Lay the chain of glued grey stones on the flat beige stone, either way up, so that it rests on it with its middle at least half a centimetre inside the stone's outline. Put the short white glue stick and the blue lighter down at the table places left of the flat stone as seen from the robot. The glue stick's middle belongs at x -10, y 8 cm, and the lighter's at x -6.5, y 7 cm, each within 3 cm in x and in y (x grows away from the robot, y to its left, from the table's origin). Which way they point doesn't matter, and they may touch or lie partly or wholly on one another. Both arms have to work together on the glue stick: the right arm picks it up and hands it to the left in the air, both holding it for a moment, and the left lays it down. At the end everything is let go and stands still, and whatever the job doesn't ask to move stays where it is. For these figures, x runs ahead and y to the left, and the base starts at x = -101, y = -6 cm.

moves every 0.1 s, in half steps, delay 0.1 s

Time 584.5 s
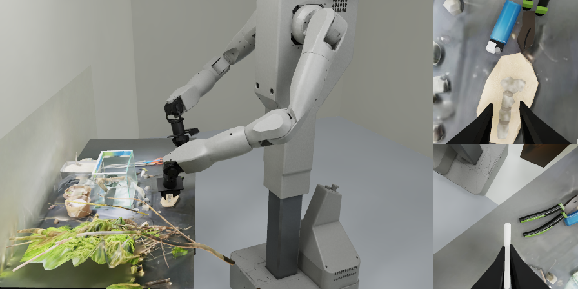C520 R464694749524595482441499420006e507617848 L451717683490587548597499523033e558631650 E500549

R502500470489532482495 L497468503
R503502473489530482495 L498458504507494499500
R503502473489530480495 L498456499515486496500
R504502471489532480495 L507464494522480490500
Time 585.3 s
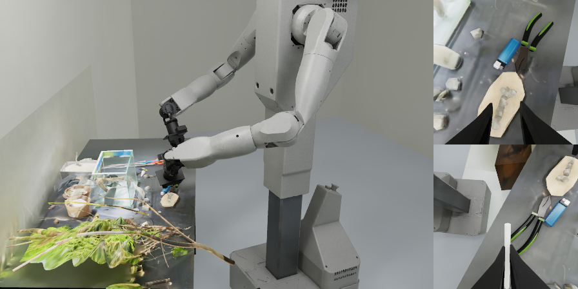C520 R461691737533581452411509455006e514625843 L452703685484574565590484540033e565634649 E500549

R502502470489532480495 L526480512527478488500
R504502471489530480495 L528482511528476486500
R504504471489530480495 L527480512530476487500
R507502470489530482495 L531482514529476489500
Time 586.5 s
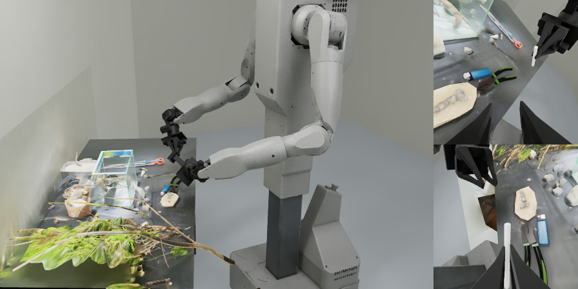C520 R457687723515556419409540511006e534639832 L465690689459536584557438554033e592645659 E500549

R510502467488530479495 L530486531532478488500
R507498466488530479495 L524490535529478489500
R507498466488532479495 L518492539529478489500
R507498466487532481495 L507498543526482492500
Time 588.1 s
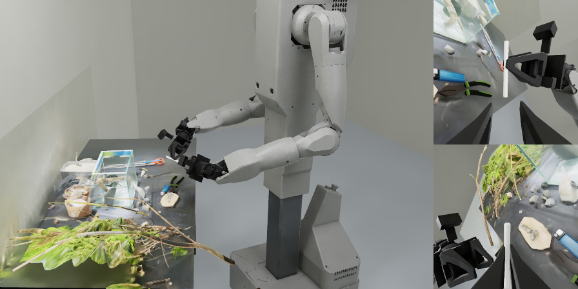C520 R454684707476537410451576544006e564651802 L469687700442515580536417542033e604650678 E500549

R508502493 L501500494
R504502495
R503502497
R505502498
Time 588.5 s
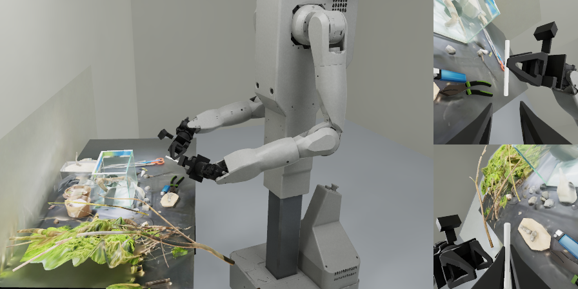C520 R454684707475537410452576544006e566651801 L470687699442516580536417543033e604650676 E500549

R503502497
hold
hold
hold
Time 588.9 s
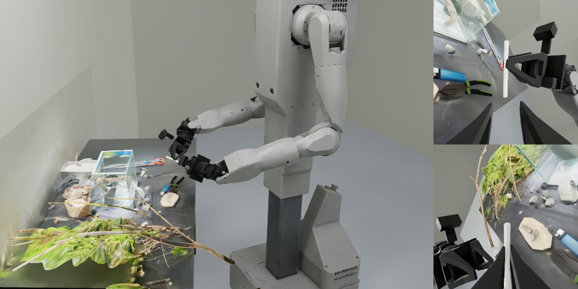C520 R455684707475536410452576544006e566651801 L470687700442516580536417543033e604650676 E500549

hold
L493502510500498500493
L486504520497498501493
L478506534499500502495
Re488498521 L471506544
Re486498527 L470502541
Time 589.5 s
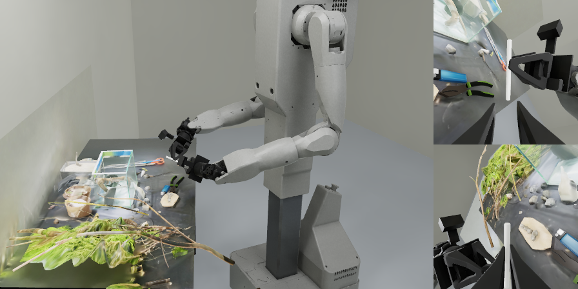C520 R455684706475536410453576544006e566651802 L467689704441517579536418544026e602650678 E500549

R502500505 L474498532
R492500512 L482500520500498500500
L486502516
R502500495e487498518 L492500512500498500474e497500497
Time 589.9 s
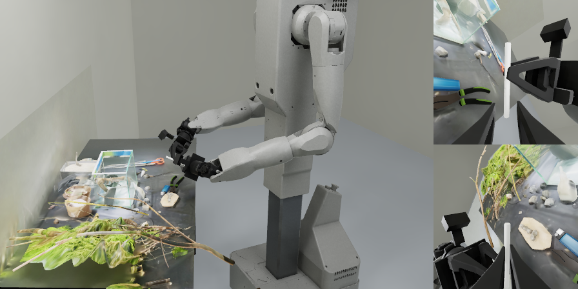C520 R455685707475536410453576544006e565650804 L464689708441517579536418544026e599651681 E500549

R503500497e489498519 L496500505500500500474e499498493
L499498502499500502488
L500496500501500503495
L501498498502500501495
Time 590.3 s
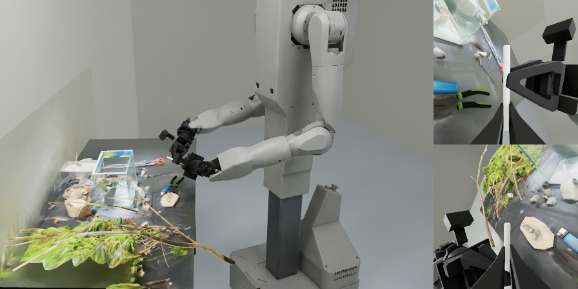C520 R456684706476536410452577543006e564650806 L463689710440517579536418545006e598651681 E500549

L500498500502500501495
hold
hold
R497500501500500500522
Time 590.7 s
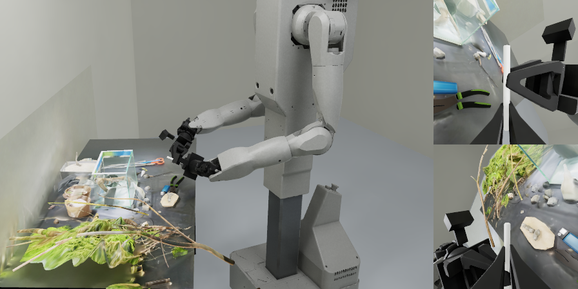C520 R456684706476536410452576543006e564650806 L463689710441516579536418544006e598651681 E500549

R497500501500500500522
R500494511500500500517
R503488519e494494532
R504488535e494492548 L503500484498502499495
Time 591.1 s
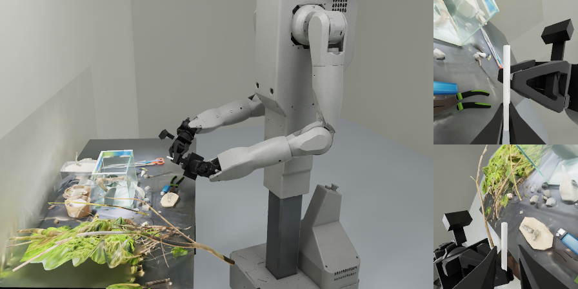C520 R455683707475536410453577544025e563650808 L463689709440516579537418544006e598650680 E500549

R502490549 L506496468496504500495
R499510537511492505500 L510496449482512501495
R496524518518484508500 L509496436470520504495
R493526501523478513500e429484549 L505494430464524506495e481476391
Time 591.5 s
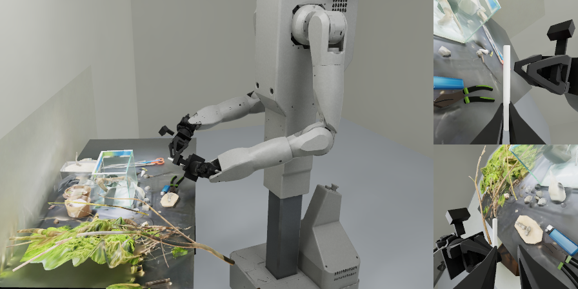C520 R455684714478540411448572546025e559648816 L465690704447523581540422548006e598649672 E500549

R483520499523478513500e420482545 L500490428466524507495e478470393
R479522502525480513509 L502496428466524507495
R477524503525482513509 L502502428464522508495
R485526493523480513506 L502508433464522506495
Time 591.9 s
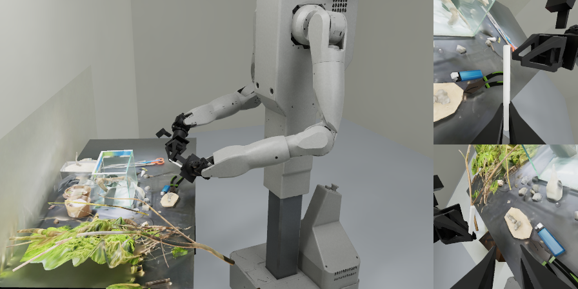C520 R452689713486553416435559548032e546645823 L466689692459540582553437557006e594644655 E500549

R489526491523478513500e425478521 L502512437466524507495
R486524492523478513500e423476520 L498514437466524507495
R478520501525480513500 L497520435466522507495
R471520502524482515500 L496522437467522505495
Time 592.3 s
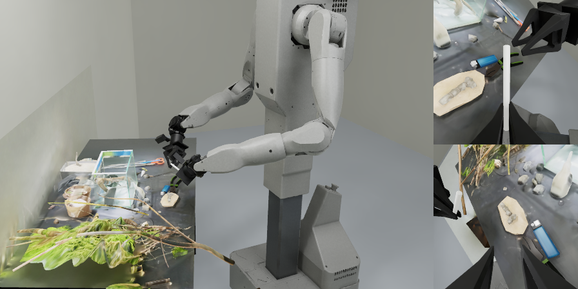C520 R451695711493565424424545546033e534642825 L467693682471556577565453559006e588638643 E500549

R481520494523480513500 L497526439467522505495
R489524491522480510500 L495526443466522507495
R484522491521480512500e434474496 L495524443468522508495
R483522490523480513500e431472493 L497526444467522505495
